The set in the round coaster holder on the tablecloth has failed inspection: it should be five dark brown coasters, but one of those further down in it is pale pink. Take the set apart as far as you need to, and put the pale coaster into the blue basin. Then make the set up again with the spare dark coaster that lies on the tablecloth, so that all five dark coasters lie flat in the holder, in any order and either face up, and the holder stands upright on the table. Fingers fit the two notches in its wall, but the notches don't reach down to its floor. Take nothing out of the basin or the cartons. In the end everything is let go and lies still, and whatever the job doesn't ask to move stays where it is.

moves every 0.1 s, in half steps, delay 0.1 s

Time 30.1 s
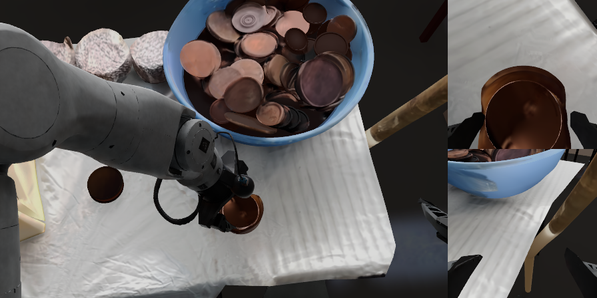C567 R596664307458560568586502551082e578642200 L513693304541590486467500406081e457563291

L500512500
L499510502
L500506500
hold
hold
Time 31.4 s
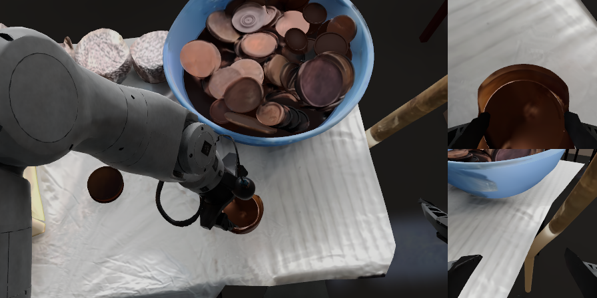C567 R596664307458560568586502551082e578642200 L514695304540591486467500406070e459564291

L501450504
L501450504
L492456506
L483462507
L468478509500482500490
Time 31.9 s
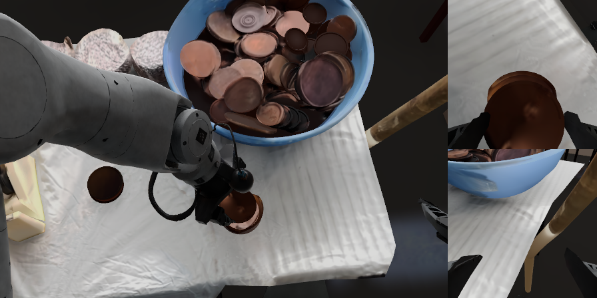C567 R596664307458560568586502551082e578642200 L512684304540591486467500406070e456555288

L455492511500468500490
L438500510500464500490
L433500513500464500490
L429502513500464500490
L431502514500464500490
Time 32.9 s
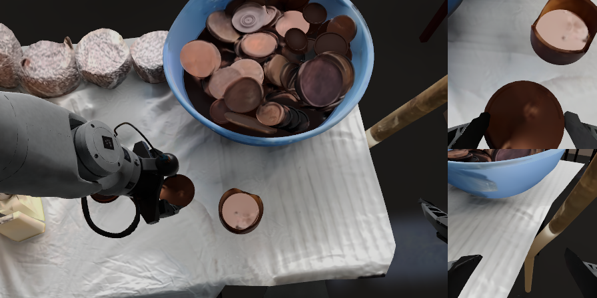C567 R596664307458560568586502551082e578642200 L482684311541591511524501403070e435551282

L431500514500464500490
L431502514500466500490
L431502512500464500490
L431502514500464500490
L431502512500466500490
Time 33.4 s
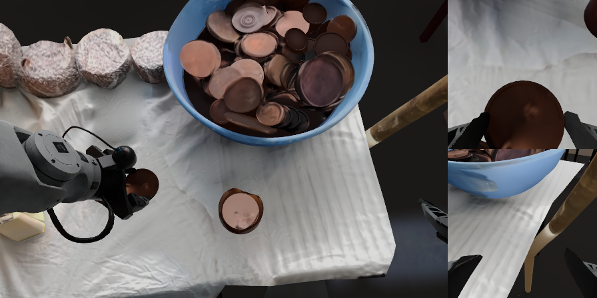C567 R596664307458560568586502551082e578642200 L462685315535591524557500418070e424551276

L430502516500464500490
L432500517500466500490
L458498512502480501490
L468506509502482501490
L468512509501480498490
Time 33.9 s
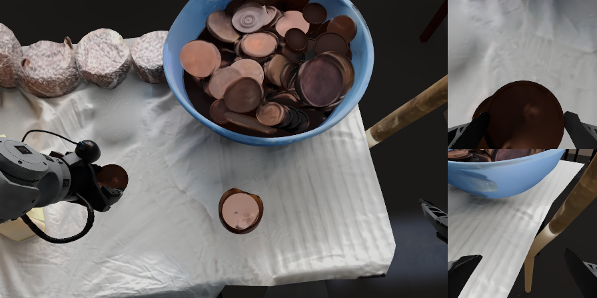C567 R596664307458560568586502551082e578642200 L448686317527591532575500434070e417552271

L469514507501482498490
L480508504500488500490
L493512502
L497518503
L499518502
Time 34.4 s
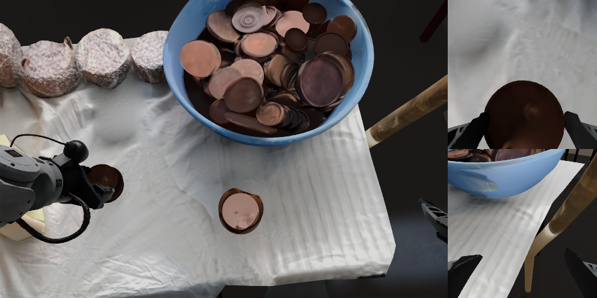C567 R596664307458560568586502551082e578642200 L441690318523591535583500444070e414555271

L501514503
L501510503
L501508504
L501508504
L503510503
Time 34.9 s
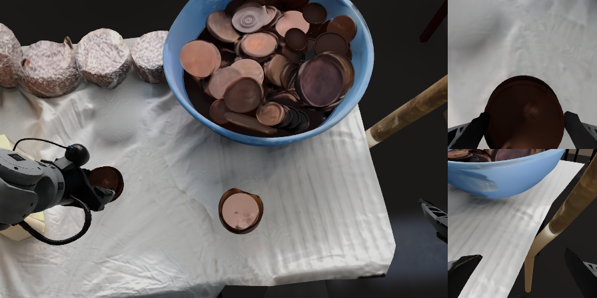C567 R596664307458560568586502551082e578642200 L441693318523591535583500444070e414558272

L503508503
L503502503
L503498505
L503498503
L503498503
L503498503
L503498503
hold
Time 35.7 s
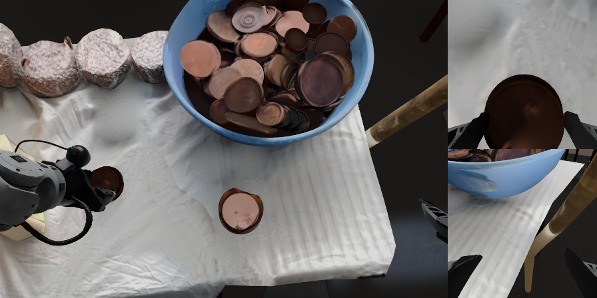C567 R596664307458560568586502551082e578642200 L441694318523591535583500444070e414559273

hold
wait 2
L500500500500500500514
L500500500500500500513
L500500500500500500509
hold
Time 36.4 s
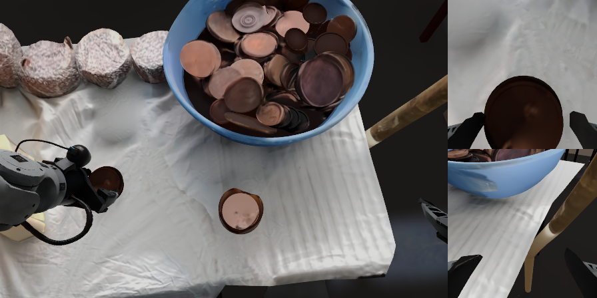C567 R596664307458560568586502551082e578642200 L441694318523591535583500444080e414559273

hold
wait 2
L504480495
L506460487
L527454487
L547458490
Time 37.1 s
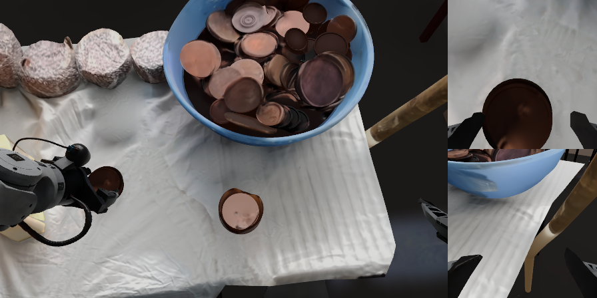C567 R596664307458560568586502551082e578642200 L443689317524591535583500444081e415555272

L560470489501518498500
L560484489500534500500
L557494491499536502500
L564498489500536500500
L561502486500536500500
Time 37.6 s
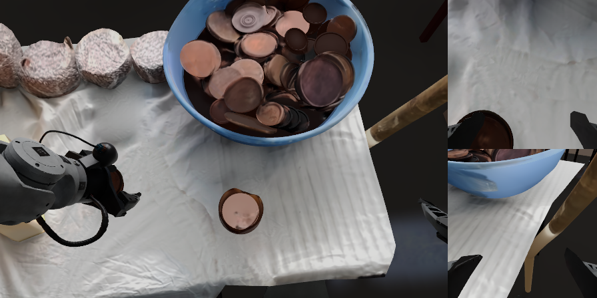C567 R596664307458560568586502551082e578642200 L458684315531590529569500427081e421550273

L562504488500538500500
L562502488500538500500
L562502488500536500500
L562502488499536502500
L562502488497538501500
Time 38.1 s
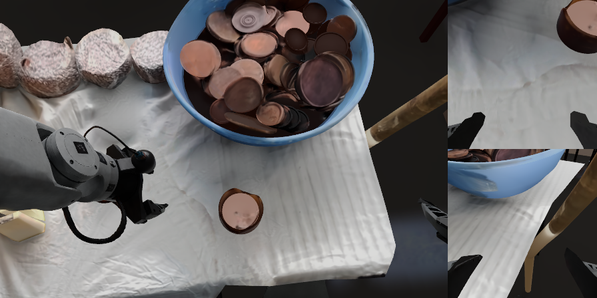C567 R596664307458560568586502551082e578642200 L474684312539590518540500408081e429550279

L562502488498538499500
L562504490500536500500
L562504488500536500500
L563502486500538500500
L562502488500538500500
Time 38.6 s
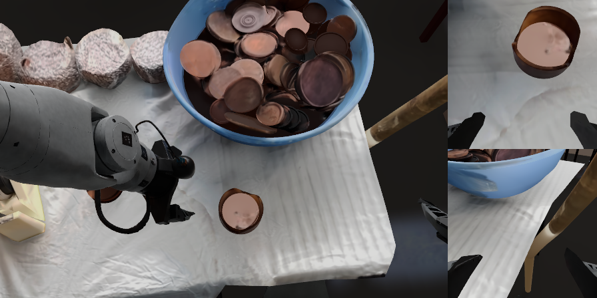C567 R596664307458560568586502551082e578642200 L489684309542590504510500401081e439551283

L557502491500534500500
L538502493500520500500
L529502494500516500500
L527502494500518500500
L529502494500516500500
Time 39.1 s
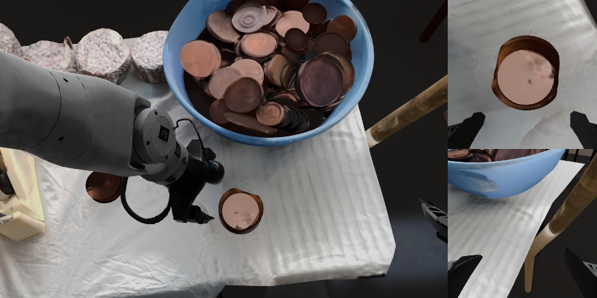C567 R596664307458560568586502551082e578642200 L501684307542590493483500402081e449553287

L523502494500514500500
L518502495500510500500
L511502497500506500500
L509502497499506502500
L509502497500506500500
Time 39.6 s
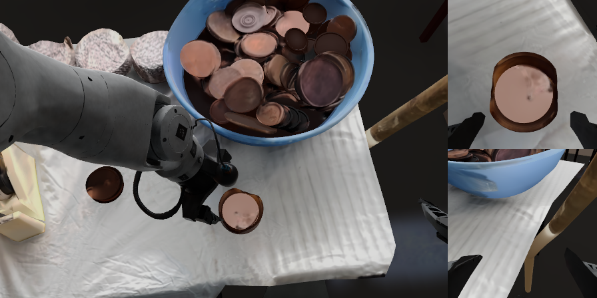C567 R596664307458560568586502551082e578642200 L506684306541590489473500404081e453554287

L511502497500506500500
L509502497500506500500
L511500497500506500500
L507502498
hold
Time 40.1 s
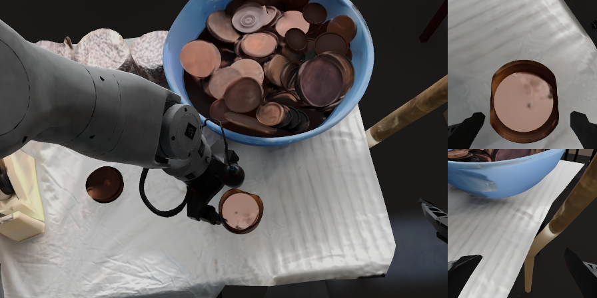C567 R596664307458560568586502551082e578642200 L509684306540591487468500405081e455555288

hold
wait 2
L501512498
L503524499
L508534496
L510534495
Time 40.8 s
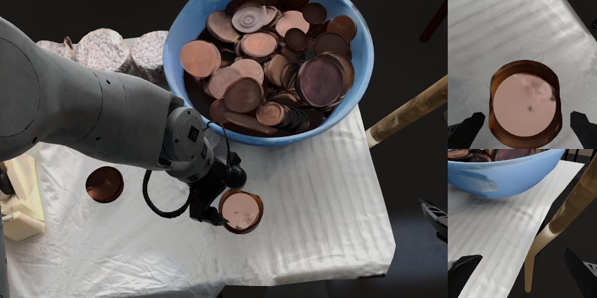C567 R596664307458560568586502551082e578642200 L510687306540591487468501405081e456557289

L511530493
L506524495
L505520497
L503518499
L503514499
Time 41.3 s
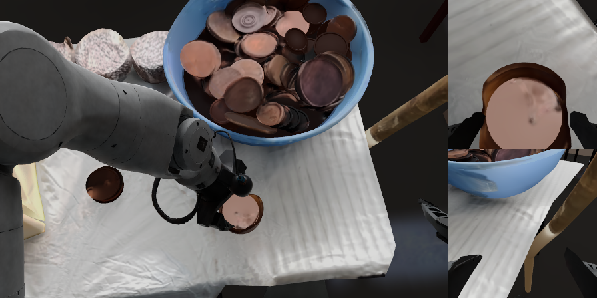C567 R596664307458560568586502551082e578642200 L512693305541590486467500405081e458562291

L501512498
L500512500e516504501
L500512500e518504502
L501512498
L500506500
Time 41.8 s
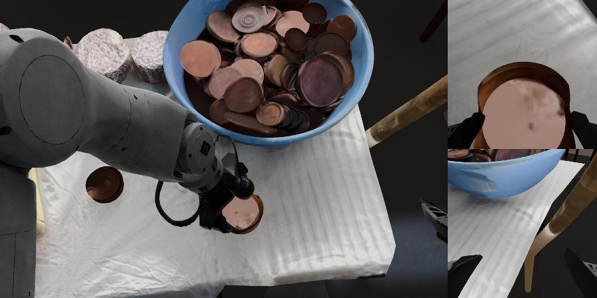C567 R596664307458560568586502551082e578642200 L513695304540591486467500405081e461564291

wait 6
L500502500
L500504500
hold
hold
hold
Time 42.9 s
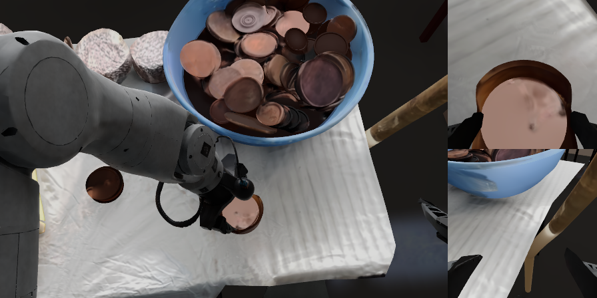C567 R596664307458560568586502551082e578642200 L513697304540591486468500405081e461565292

hold
L500500500500500500474
L500500500500500500474
L501500498500500500482
L501500498500500500482
L501500498500500500482
L501480498
L498458499
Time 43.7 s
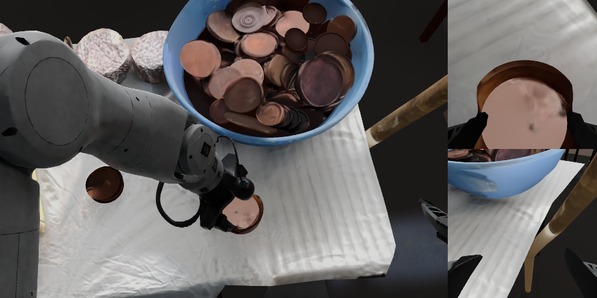C567 R596664307458560568586502551082e578642200 L513696304540591486468500405074e461564291

L500446506
L500444508
L500416515500484500490
L499390523500468500490
L499394529504464499490
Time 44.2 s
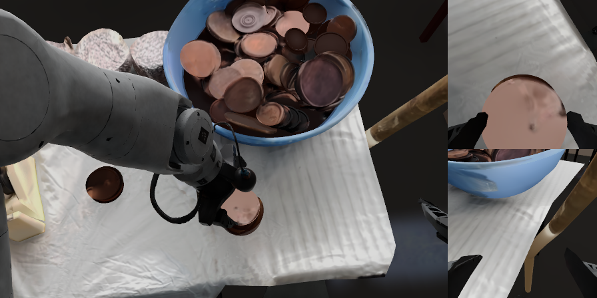C567 R596664307458560568586502551082e578642200 L513681304540591488476498403074e458552287

L500414525504464499490
L501422523503464499490
L501424523503464499490
L498428533503464499490
L496434539503464499490
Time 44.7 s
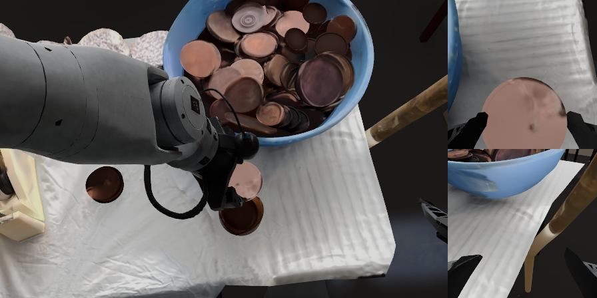C567 R596664307458560568586502551082e578642200 L512661310541591503510499401074e451537277

L493454555504480499490
L492472565
L489488576
L488498574
L488500574
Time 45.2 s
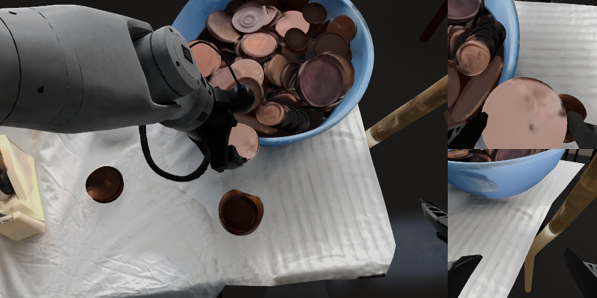C567 R596664307458560568586502551082e578642200 L510652325541591509522500402074e449536275

L488500574
L488502574
L486502571
L486502571
L488502572
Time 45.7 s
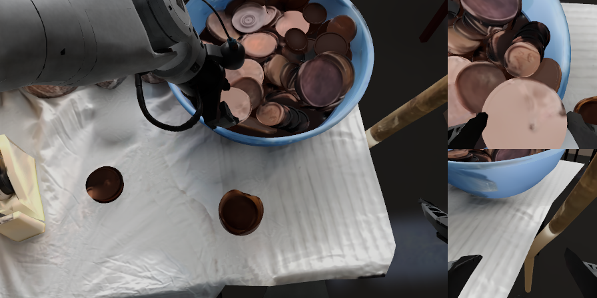C567 R596664307458560568586502551082e578642200 L507652343541591509522500402074e451544281

L488504572
L488506572
L487522567
L489538562
L494530532
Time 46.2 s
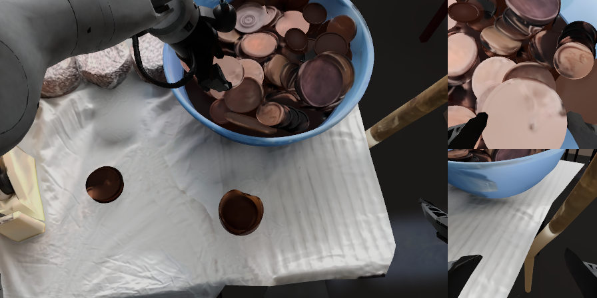C567 R596664307458560568586502551082e578642200 L504653360541591510522501402074e455555288

L498534512
L500538508
L498544508
L501528504
L499520502
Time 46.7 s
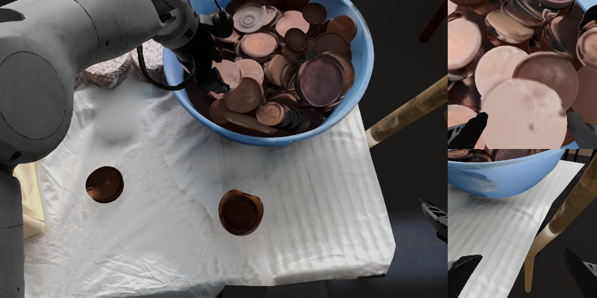C567 R596664307458560568586502551082e578642200 L503663364541591509522500402074e457565292

L499518504
L499520504
L499516502
L499512502
L499510502
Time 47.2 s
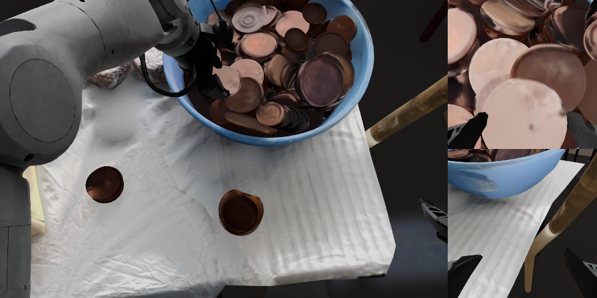C567 R596664307458560568586502551082e578642200 L503668364541591509522500402074e457569292

L499510502
L499510502
L499508504e515504500
L499504504e515502500
hold
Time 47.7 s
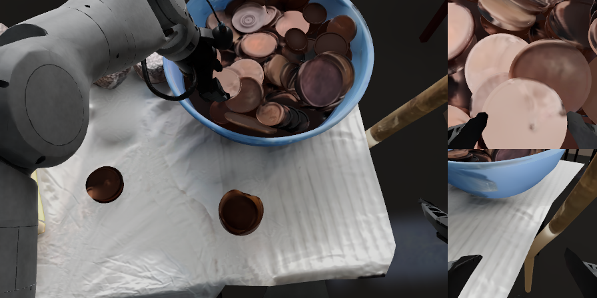C567 R596664307458560568586502551082e578642200 L503671364541591509522500403074e458570293

L501496504
L501496503
hold
hold
hold
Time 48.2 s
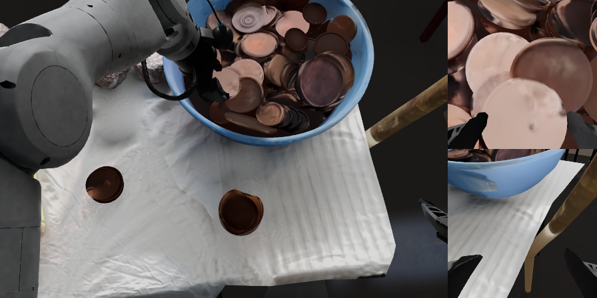C567 R596664307458560568586502551082e578642200 L503671365541591510522500402074e459570293

hold
L500500500500498500514
L500500500500498500508
L500500500498500499506
hold
hold
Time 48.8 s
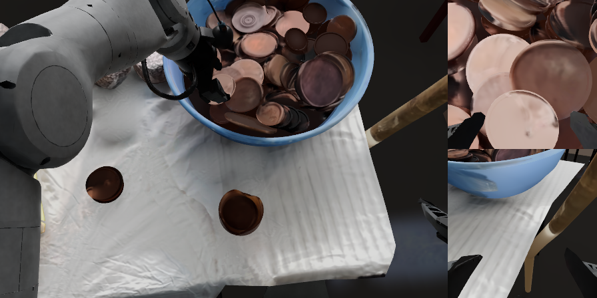C567 R596664307458560568586502551082e578642200 L504671365541591509522500403081e459570293

hold
L497480497
L494458494
L487426494
L482410490
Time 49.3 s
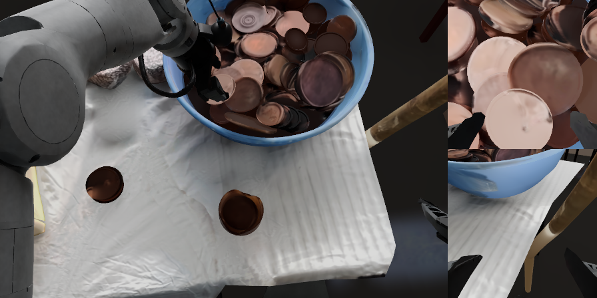C567 R596664307458560568586502551082e578642200 L503666363541591509522499402081e458566291

L471426487503484499500
L462448480503468499500
L461472471500464500500
L465482472500464500500
L465492470500464500500
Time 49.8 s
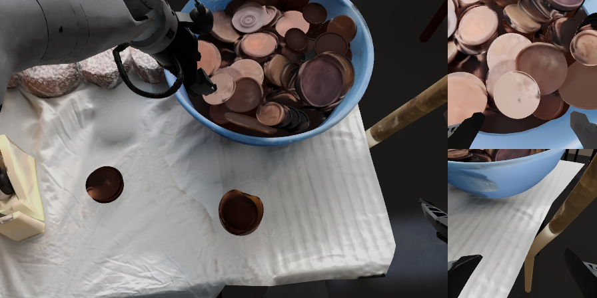C567 R596664307458560568586502551082e578642200 L494654358538591518543500410081e450549284

L463496470501464498500
L461500469501464498500
L458502468498464499500
L454506465498464499500
L452510464500464500500
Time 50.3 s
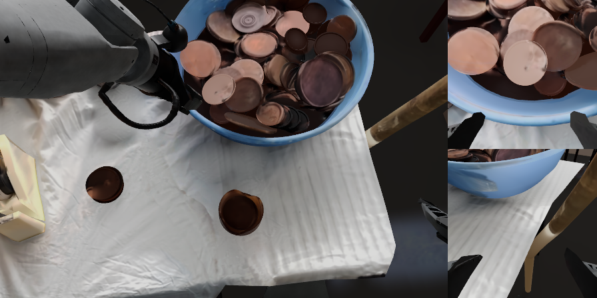C567 R596664307458560568586502551082e578642200 L484655350529591530571500430081e443540277

L451518462501474498500
L449520461501482498500
L445526460498488499500
L449530461
L449534463
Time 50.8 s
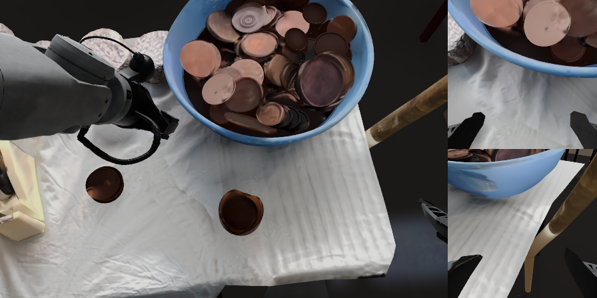C567 R596664307458560568586502551082e578642200 L472660340524591535582500443081e436538273

L449538461
L451540462
L451542462
L451542462
L450542459
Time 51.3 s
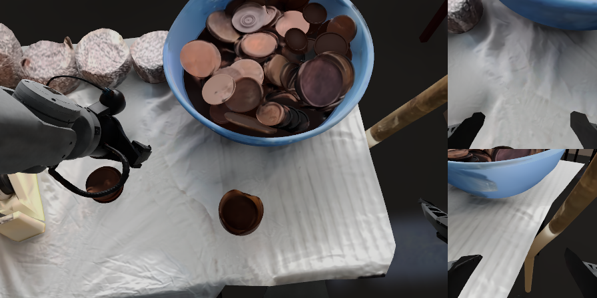C567 R596664307458560568586502551082e578642200 L460670331524591535582500443081e429541272

L450542459
L449542461
L452544460
L453542462
L470526474
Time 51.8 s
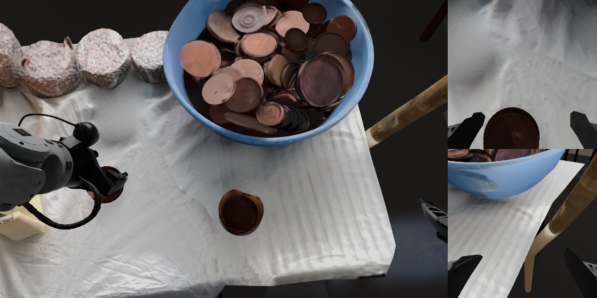C567 R596664307458560568586502551082e578642200 L447680321524591535583500444081e423546272

L475522480
L474520482
L471524478
L477518487
L486510491
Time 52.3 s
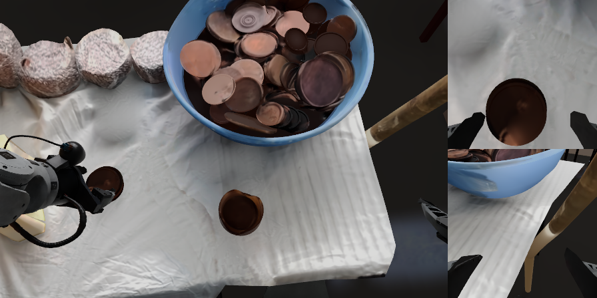C567 R596664307458560568586502551082e578642200 L441686316524591535583500444081e420549272

L487508494
L487508494
L487510494
L489508495
L489508495e487508494
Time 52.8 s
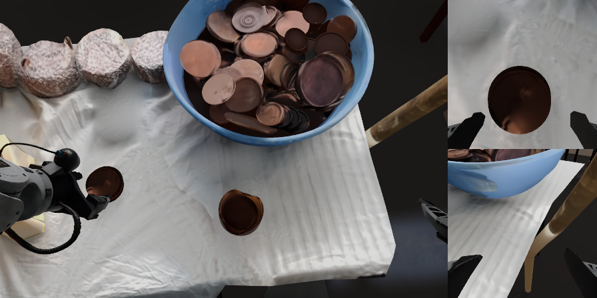C567 R596664307458560568586502551082e578642200 L439688314524591535583500444081e418551272

L489508496
L490506497
L492504498
L494504498
L496502501
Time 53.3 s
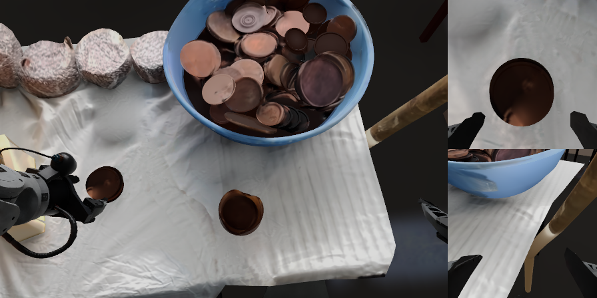C567 R596664307458560568586502551082e578642200 L437689312524591535583500444081e417552271

L496500501
L497500503
hold
hold
hold
hold
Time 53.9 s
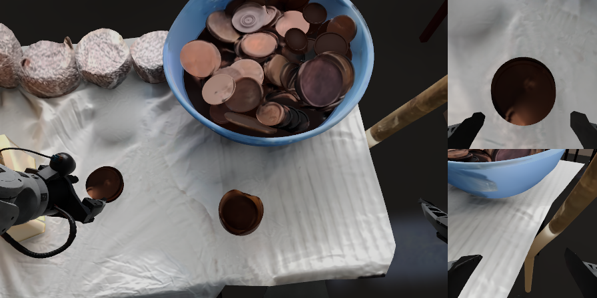C567 R596664307458560568586502551082e578642200 L437689313524591535583500444081e417553272

L504518508
L508532513
L512534510
L509520505
L507516504
L506516508
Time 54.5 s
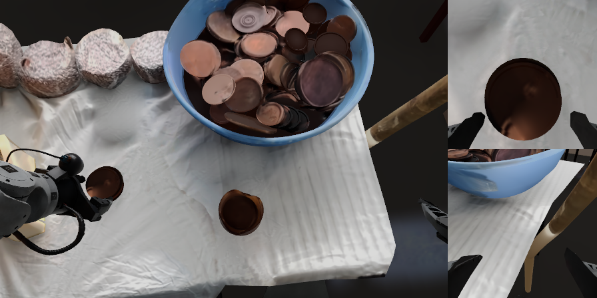C567 R596664307458560568586502551082e578642200 L438695315524591535583500444081e417558275

L506518506
L505514506
L505512506
L505510506
L505510504
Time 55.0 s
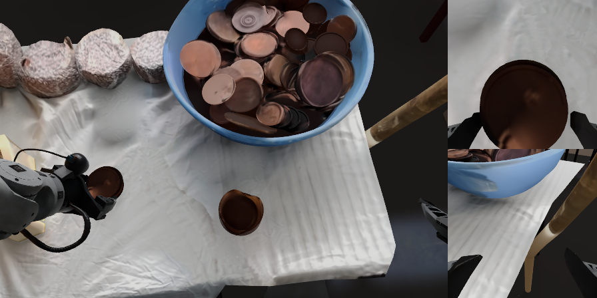C567 R596664307458560568586502551082e578642200 L439698316524591535583500444081e417561277

L505510504
L505508506
L503504503
hold
hold
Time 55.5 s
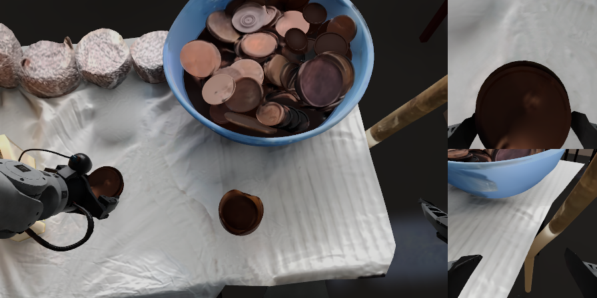C567 R596664307458560568586502551082e578642200 L440700317524591535583500444081e418563278

hold
L502500501500500500474
L502500501500500500474
L500500500500500500486
L500500500500500500486
L500500500500500500486
L500484500
L502468501
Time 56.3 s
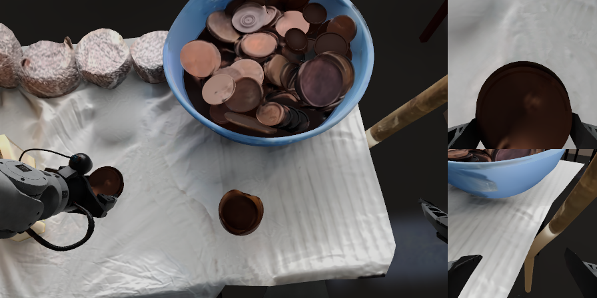C567 R596664307458560568586502551082e578642200 L440700317524591535583500444071e418562277

L521450498
L542440494
L556446494
L562456496
L557474493502518501490
